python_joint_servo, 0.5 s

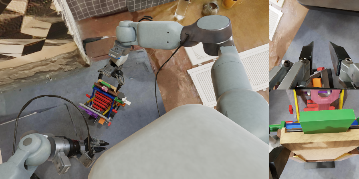R joints 0 58 -63 66 28 13 -66, 421 -22 235, -33 61 -73, 87 49 2, 95. L joints 8 -14 62 -123 16 -36 44, 177 111 313, -29 -58 -76, -30 81 -50, 25. Camera 98 18 1202, 25 -15 -96, -52 -85 0
right.servo_j([0.005, 1.008, -1.096, 1.147, 0.488, 0.221, -1.146])
right.gripper.move(0.095)
left.servo_j([0.131, -0.249, 1.074, -2.144, 0.287, -0.632, 0.764])
left.gripper.move(0.025)

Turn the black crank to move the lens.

right.gripper.move(0.083)
left.servo_j([0.068, -0.374, 1.034, -2.296, 0.501, -0.559, 0.873])
